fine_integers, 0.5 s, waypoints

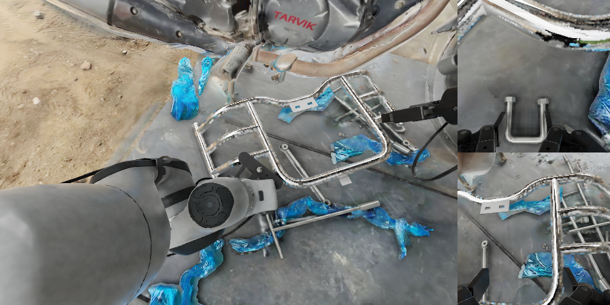R 483 -391 220, 39 38 -84, 45 -88 -19, 89. L 308 -73 20, 39 -24 -89, -56 -83 -2, 50. Camera 76 -34 697, 47 6 -88, 13 -99 0
48341,-39096,21980,-26962,-5746,-6869,8921,30830,-7283,2016,28188,-8642,6838,4975

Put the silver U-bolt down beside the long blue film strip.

48291,-39133,21979,-26883,-5777,-7011,8931,29481,-6254,4016,27975,-8962,6464,937
